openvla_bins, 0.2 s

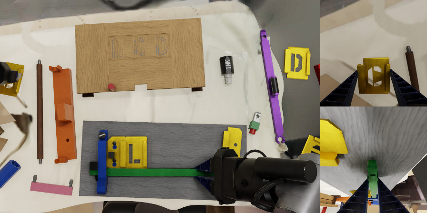R 97 167 723, -48 8 87, 0 100 -10, 19. L -405 -92 756, 7 -15 99, 98 19 -4, 67. Camera 749, 3 -10 -100

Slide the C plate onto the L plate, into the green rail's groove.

128 128 128 128 128 128 0 131 127 101 128 128 128 62
